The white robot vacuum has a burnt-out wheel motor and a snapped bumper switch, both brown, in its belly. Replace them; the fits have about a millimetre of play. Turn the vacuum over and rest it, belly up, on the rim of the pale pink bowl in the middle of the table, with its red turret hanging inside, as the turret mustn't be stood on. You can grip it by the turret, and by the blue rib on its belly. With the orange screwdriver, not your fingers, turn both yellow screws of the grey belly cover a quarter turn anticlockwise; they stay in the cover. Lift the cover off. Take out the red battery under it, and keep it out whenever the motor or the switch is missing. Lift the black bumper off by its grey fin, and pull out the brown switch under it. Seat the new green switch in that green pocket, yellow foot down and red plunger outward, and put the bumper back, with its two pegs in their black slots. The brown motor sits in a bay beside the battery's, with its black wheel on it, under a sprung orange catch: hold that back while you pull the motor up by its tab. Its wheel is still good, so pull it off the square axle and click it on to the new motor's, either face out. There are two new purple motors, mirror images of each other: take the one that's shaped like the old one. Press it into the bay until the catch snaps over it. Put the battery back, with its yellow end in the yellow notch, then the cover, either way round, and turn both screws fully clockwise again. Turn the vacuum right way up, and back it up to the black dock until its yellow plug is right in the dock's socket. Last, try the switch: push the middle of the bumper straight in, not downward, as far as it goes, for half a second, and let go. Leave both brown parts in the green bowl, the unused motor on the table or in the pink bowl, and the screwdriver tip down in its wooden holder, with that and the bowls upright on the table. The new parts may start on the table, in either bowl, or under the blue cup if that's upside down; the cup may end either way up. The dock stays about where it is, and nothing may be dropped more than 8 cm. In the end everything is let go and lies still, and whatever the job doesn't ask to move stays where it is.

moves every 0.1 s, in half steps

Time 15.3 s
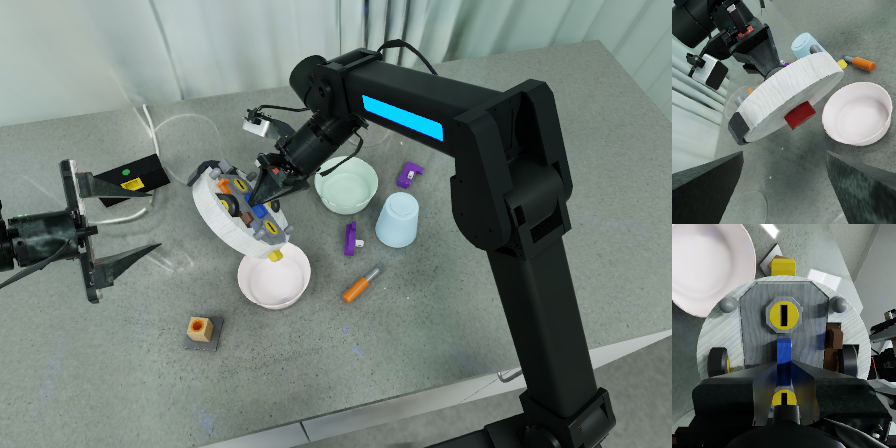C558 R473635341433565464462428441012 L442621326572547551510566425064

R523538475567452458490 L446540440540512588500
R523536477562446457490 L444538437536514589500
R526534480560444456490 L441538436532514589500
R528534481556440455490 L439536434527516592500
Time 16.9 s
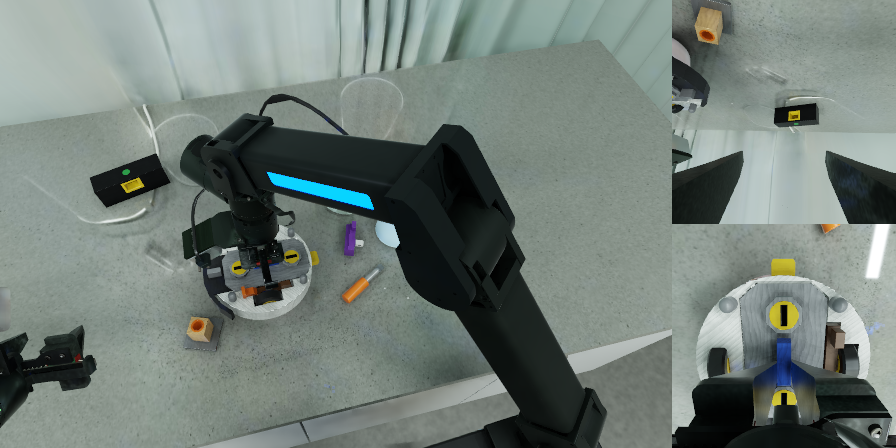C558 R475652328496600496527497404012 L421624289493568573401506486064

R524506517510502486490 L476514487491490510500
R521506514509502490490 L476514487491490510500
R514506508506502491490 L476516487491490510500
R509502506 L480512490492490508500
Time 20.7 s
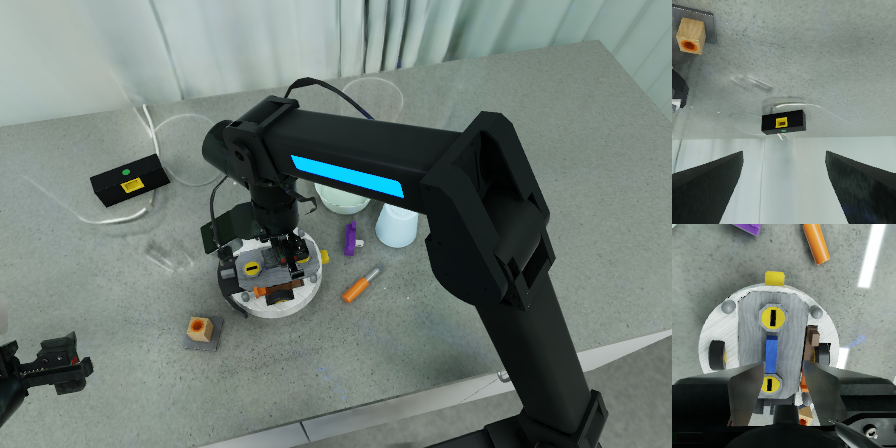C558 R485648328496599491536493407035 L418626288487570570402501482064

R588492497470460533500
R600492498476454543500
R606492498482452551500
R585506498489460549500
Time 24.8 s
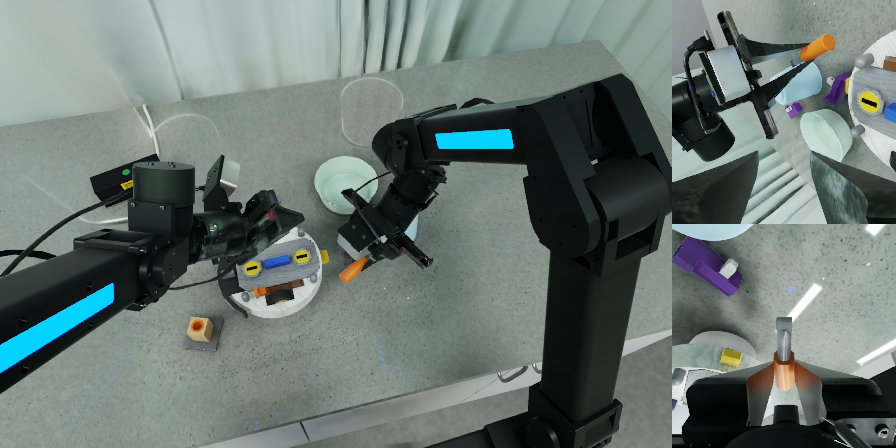C558 R512656330455583466567505426017 L489630331572552546442582498039

R444416530492526560490 L520514518
R438412539489530570490 L508506510
R443422534488526565490 L500500506
R453434527489520557490 L500502506
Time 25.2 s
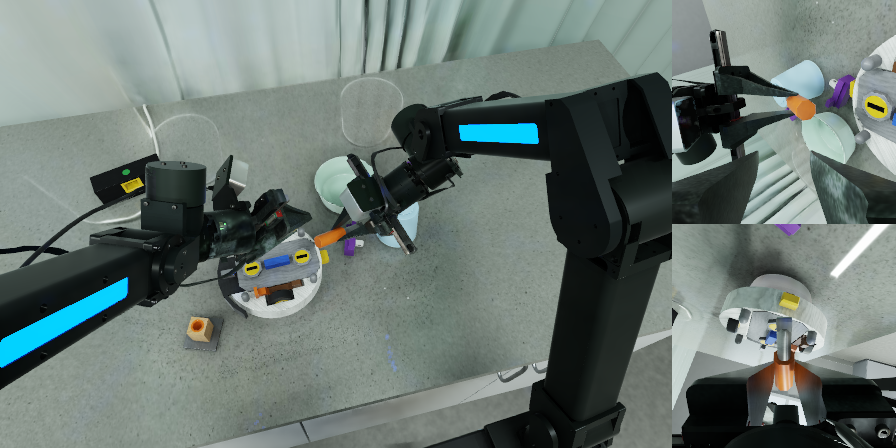C558 R502643336423558472548523415017 L491631332572552546443582498039

R468452518491514539490 L501502504
R477466515491510526490 L501502504
R488478507494506515490 L501502504
R495486503495504509490
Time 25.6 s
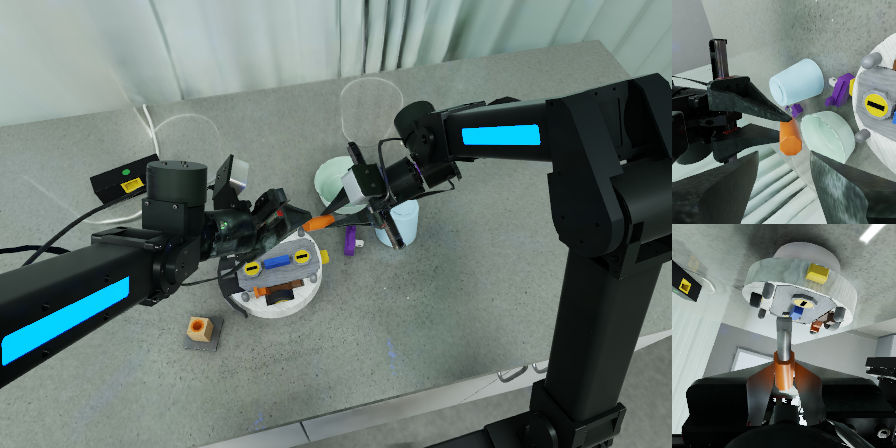C558 R499638338415546475540526412017 L491631333572552546442582498039

R499492502
R499492502
R498492501
R498490501
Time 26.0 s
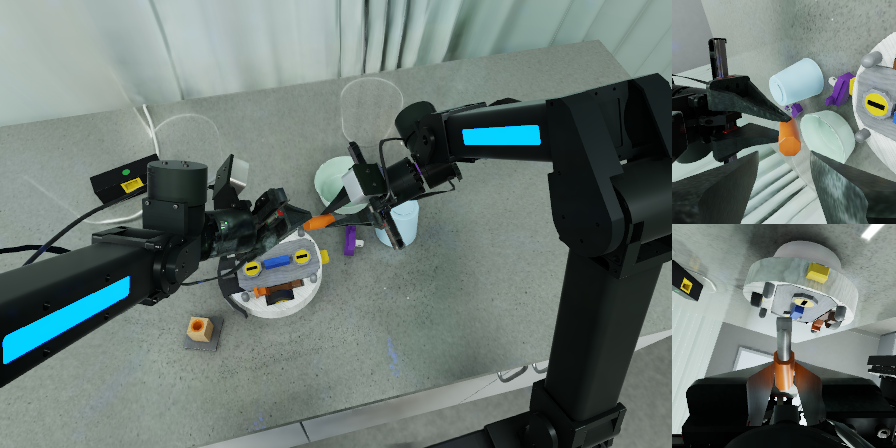C558 R499638339414545475539526412017 L491631333572552546442582498039

R498494499
R500496500
hold
hold
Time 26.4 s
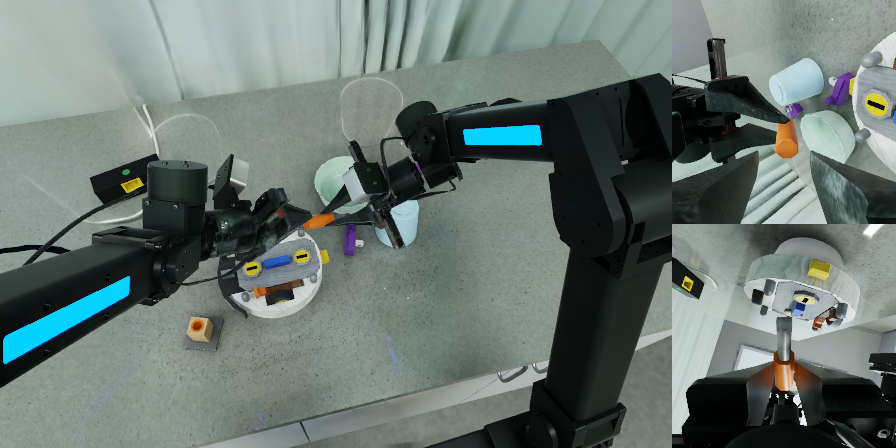C558 R499638339414544475539526411017 L491631333572552546442582498039

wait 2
L511506505501498498500
L520512510499494496500
L525518513499496496500
L524522513
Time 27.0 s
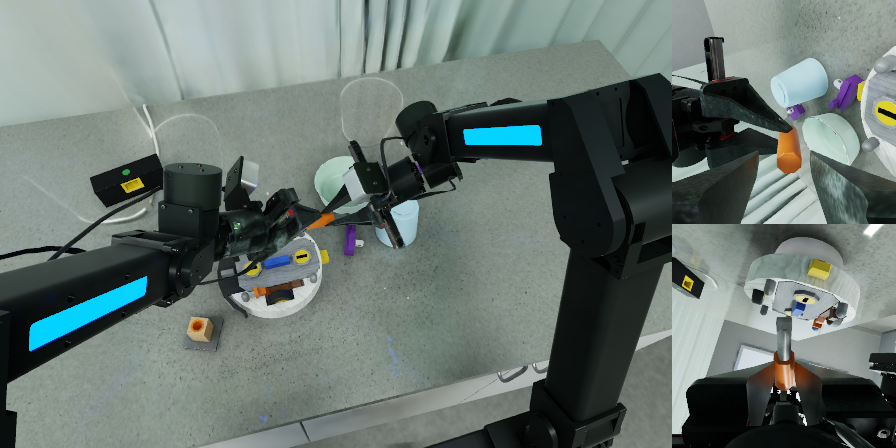C558 R499638339414544475539526411017 L495634335572551548444583497039

L512514508
L503502503
L499498502500500500461
L499498502498500499461
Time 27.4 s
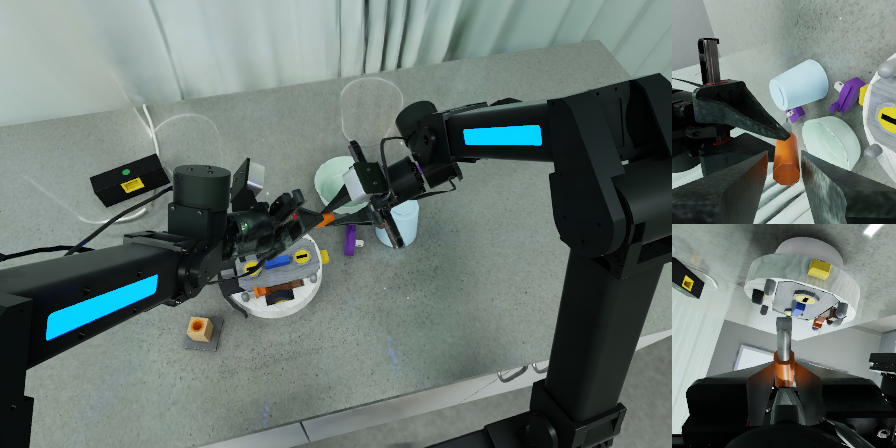C558 R499637339414544475539526411017 L496635335572551548444583497022

L498500499498500499475
L500500500498500499483
L500500500500500500483
L501500498500500500483
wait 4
R501500498500500500519
R501500496498500499519
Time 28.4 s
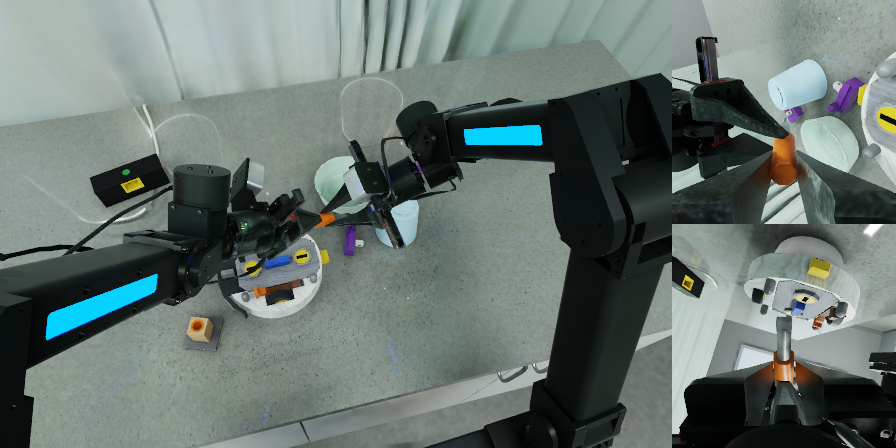C558 R499637338414544475539526411026 L496635335572551548444583496018

R518492501497500497516
R540484507
R560478514500506494500
R574478518501514490500
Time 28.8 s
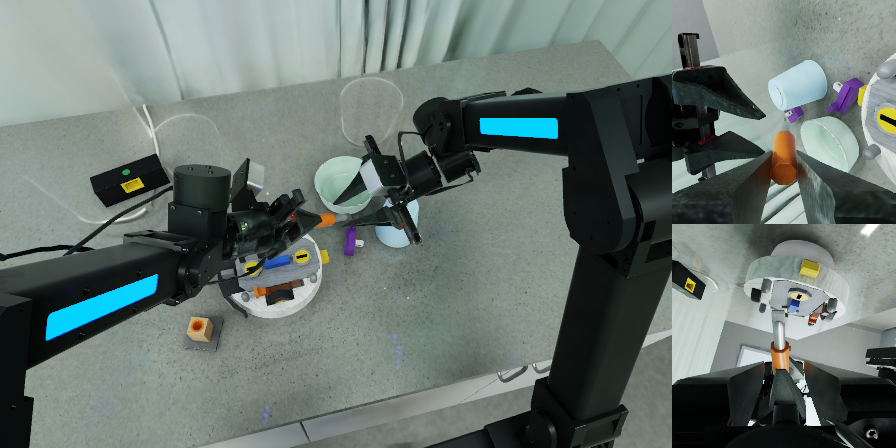C558 R506634340414545476537524410035 L496635335572551547444583496018

R585484508496534476500 L493508494500508516490
R590492497490550466500 L489516489499518535490
R598496491483568462500 L485514486504532555490
R600496490479578463500 L482512483509542567490
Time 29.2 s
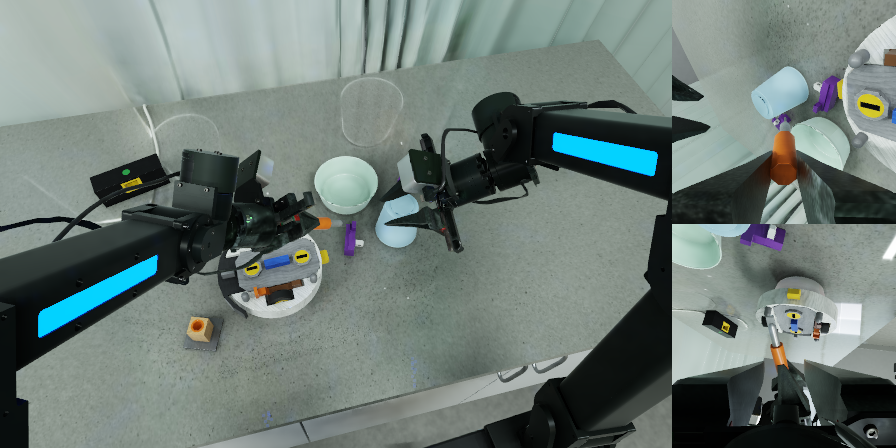C558 R523631338420560500511514402035 L494635335564565540427568506018

R601496488477586471500 L482508483512552572490
R599496487479588478500 L479510484510558571490
R596494489483590485500 L480510482507564566490
R594492490488592491500 L478510482501568565490
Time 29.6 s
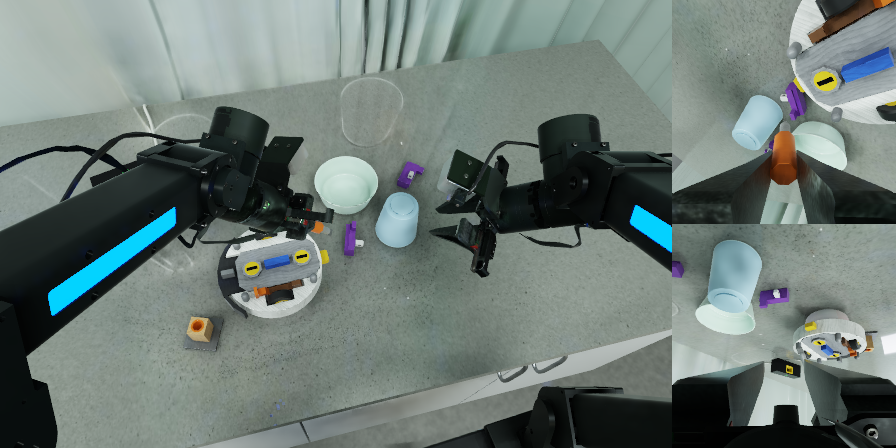C558 R541630333438572531460505408035 L492635334544585527414532540018

R592492490492594498500 L480508482498572560490
R590490489497594503500 L481508480495574557490
R583490491500586506500 L479506480490574553490
R576488494502580507500 L480504482486576550490
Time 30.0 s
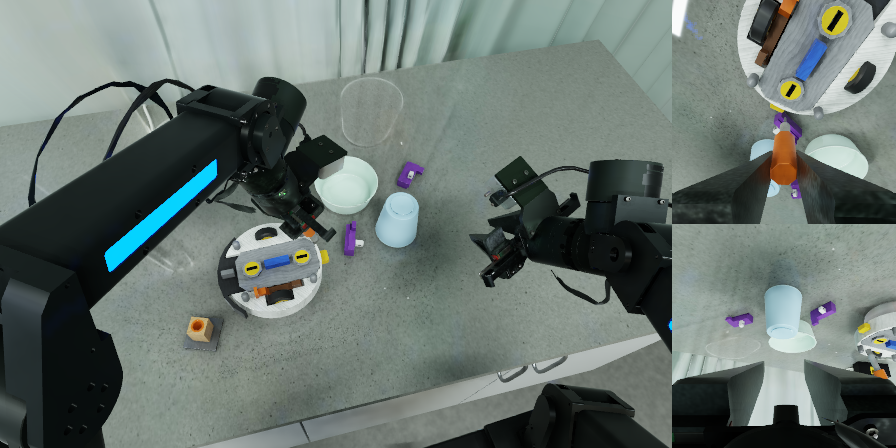C558 R555629329461573556419502442035 L490634334522597512434506575018

R557488497502560507500 L483506485485574546490
R542488499504544507500 L485508486485572541490
R524492502503526503500 L491514489488552528490
R515494506504514501500 L494520492491534518490
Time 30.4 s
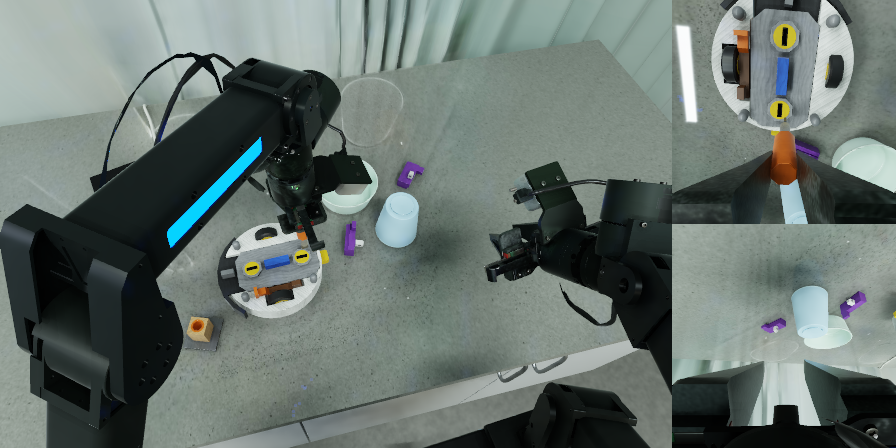C558 R561628327473572564408499462035 L489635334503600502467499594018

R511494507504506499500 L496514493494516509490
R509492506504504499500 L496508493495508505490
R506492508 L496504493496502501490
R504492507 L496504491
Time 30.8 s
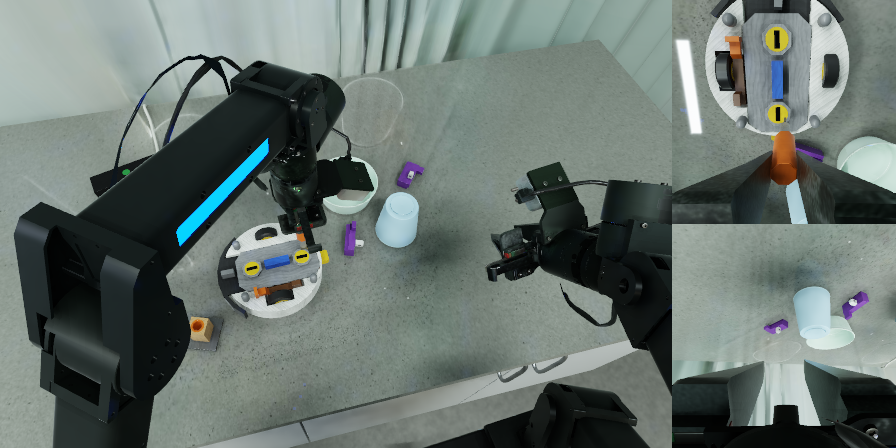C558 R561628328473572564407499463035 L489636334501600502472498596018

R504492507 L496504491494500500490
R503494505 L498502493
R503498503 L498502493
R503498503 L500504494
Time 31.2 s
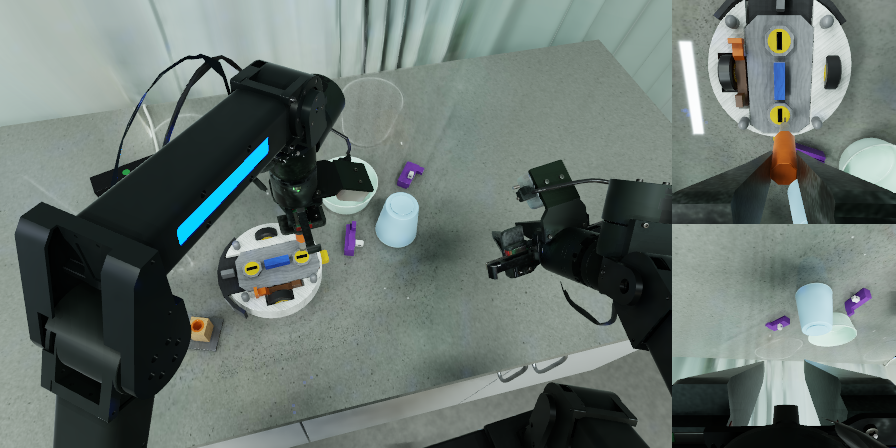C558 R562628328474571565407499464035 L489636333501600501472499596018

L499504496
hold
hold
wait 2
L499502498496500501490
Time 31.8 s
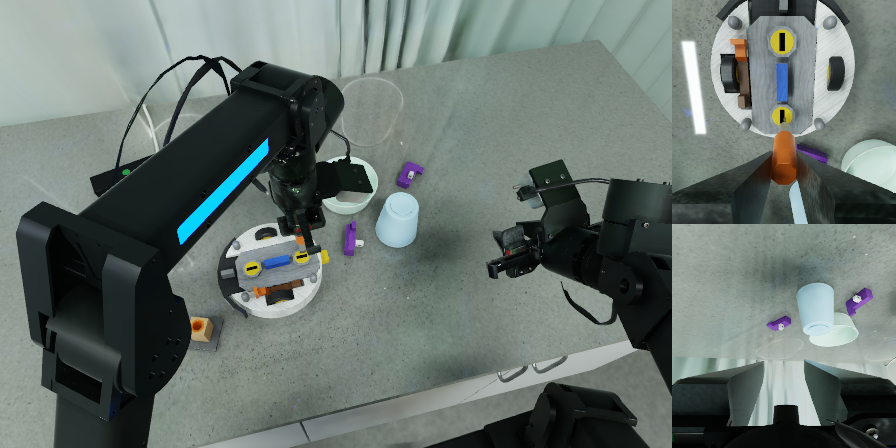C558 R562628328474571566407499464035 L489637333501600500472501596018

L495504495494500500490
L497506497
L499508504
L501510504
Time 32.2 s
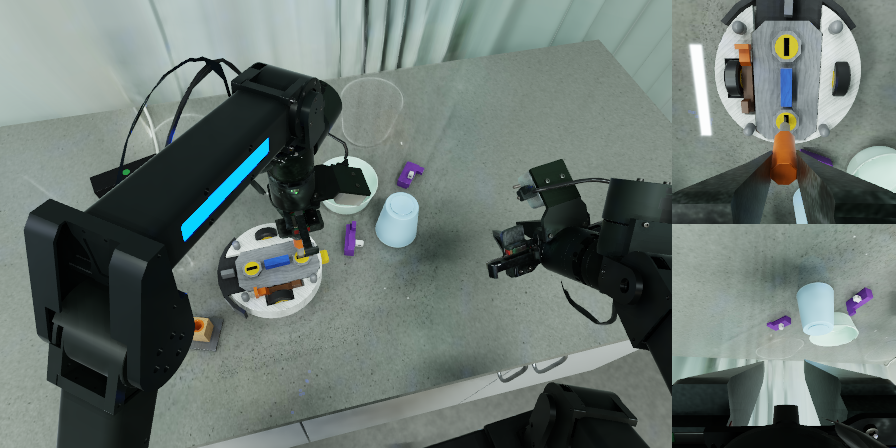C558 R562627328474571566407499464035 L488638332500600497472503596018

L501512502
L502512501
L502512501
L501506502
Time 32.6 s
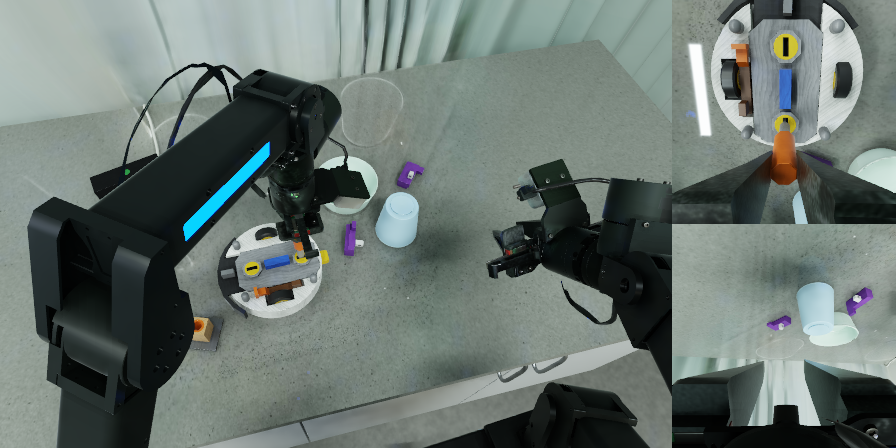C558 R562627328474571566407499464035 L488640332501600497472503596018

L502504501
L502504501
L502504501
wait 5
L502502501500482500490
L502502501500466500490
